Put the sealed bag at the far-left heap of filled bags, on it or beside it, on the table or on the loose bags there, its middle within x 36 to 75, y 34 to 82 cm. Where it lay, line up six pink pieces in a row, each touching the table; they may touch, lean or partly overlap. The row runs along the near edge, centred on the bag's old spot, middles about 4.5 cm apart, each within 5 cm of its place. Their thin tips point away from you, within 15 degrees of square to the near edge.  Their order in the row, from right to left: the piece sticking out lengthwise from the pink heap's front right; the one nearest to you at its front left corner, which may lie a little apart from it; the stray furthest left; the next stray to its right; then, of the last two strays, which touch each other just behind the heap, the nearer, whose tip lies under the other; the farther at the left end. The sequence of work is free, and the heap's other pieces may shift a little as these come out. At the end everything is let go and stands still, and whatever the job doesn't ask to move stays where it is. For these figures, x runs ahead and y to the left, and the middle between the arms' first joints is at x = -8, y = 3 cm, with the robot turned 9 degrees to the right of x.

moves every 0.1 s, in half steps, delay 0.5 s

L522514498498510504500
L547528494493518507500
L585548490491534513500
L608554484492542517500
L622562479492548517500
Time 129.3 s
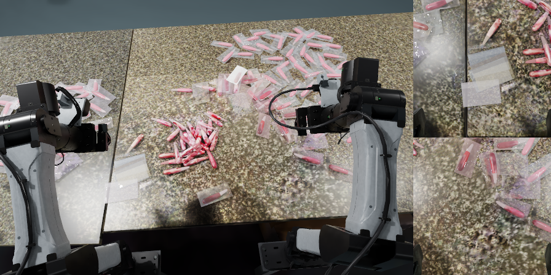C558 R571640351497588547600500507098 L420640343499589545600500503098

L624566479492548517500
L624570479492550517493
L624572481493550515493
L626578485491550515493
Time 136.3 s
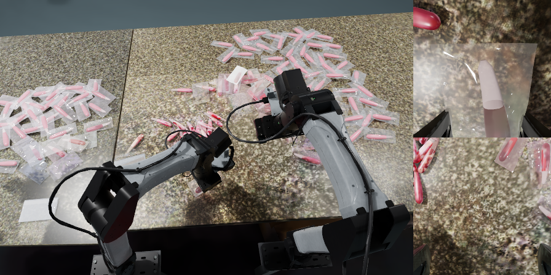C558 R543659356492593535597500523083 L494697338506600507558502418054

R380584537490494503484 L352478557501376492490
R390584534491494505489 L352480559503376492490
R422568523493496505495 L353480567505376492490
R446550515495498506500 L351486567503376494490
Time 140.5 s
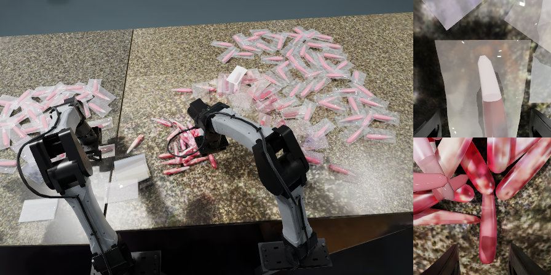C558 R500706365495600506594502534040 L391713375502600498481502598071

R507514489496502496500 L637398585525542512491
R507510489 L657436582519548512491
R507510489 L656460574515548511487
R507510489 L650472572513546513492
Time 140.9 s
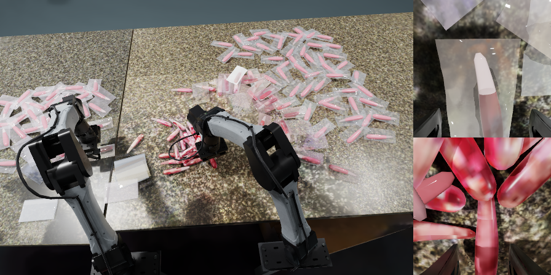C558 R501713364499600501594500534040 L391709376500600501482499598071

R507510489 L648494572507548513488
R507510489 L649512568503548514492
R507510489 L639524563501546516488
R505508490 L629526558503544516492
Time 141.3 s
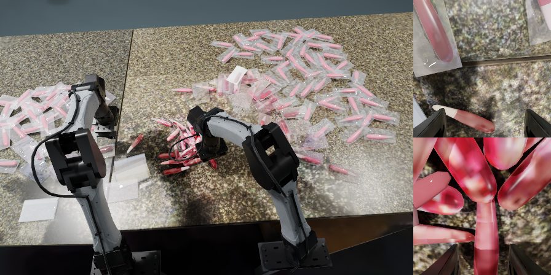C558 R501714364500600500594500534040 L412696390496599514504486599061

R503504494 L591530540501534514500
R502502496 L556536523499524510500
L525524508499514508500
L506508501499508506500
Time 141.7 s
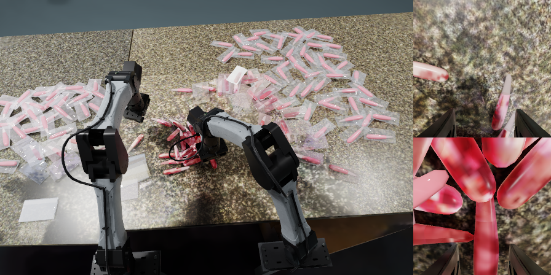C558 R502715363500600500594500533040 L437694404494598521528481594046

L504498498500508504500
L506498499500508504500
L508498499500508502500
L508498499500506502500
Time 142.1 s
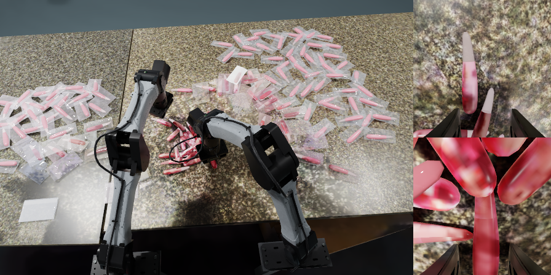C558 R502715362501600498594500533040 L453700411493597523544482588041

L504498498
L504498498
hold
hold
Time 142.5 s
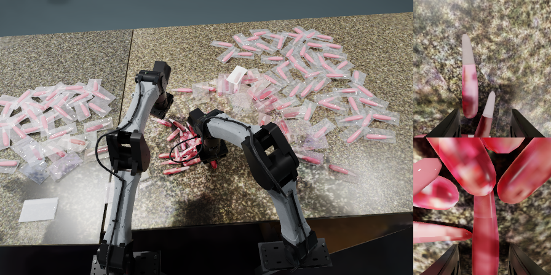C558 R502716362501600498594499533040 L453700411492597523545483588041

hold
hold
hold
hold
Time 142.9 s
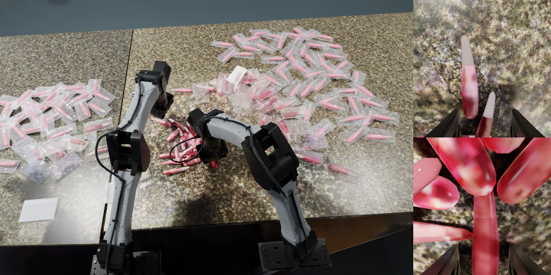C558 R502716362501600498594499533040 L453700411492597523546483587041

hold
hold
R500500500500500500468
R500500500500500500468
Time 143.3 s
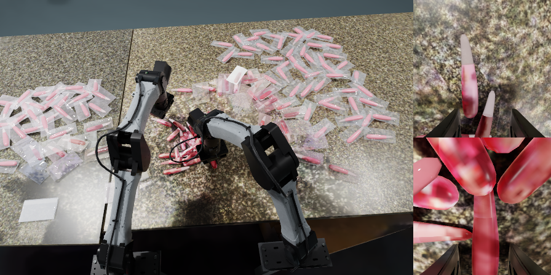C558 R502716362501600498594499533040 L453700411492597523547483587041

R500500500500500500486
R498500500500500500491
R498500500500500500491
R500500500500500500491
R503492490502500502490 L494508503
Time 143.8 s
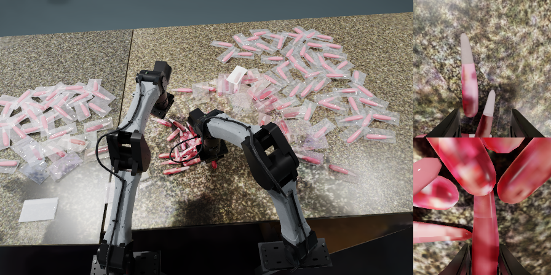C558 R502716362501600498594499533020 L453700411492597523547483587041

R508484481 L488516505498496500500
R513484469504500502490 L484530505496496500500
R513482463 L480544504494494499500
R525472448504504502490 L480556500492494499500
R536462437504506504490 L478564498488494499500
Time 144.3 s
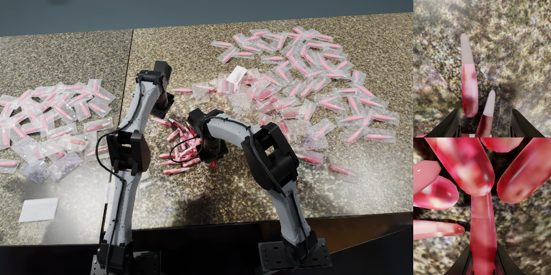C558 R502716362501600498594499533018 L453700411492597523547484587041

R561444423505518507490 L481566490486494501500
R578430417511530509490 L483566490486496501500
R592448410517540514490 L487544493490496499500
R600476411520548518490 L488532495494496499500
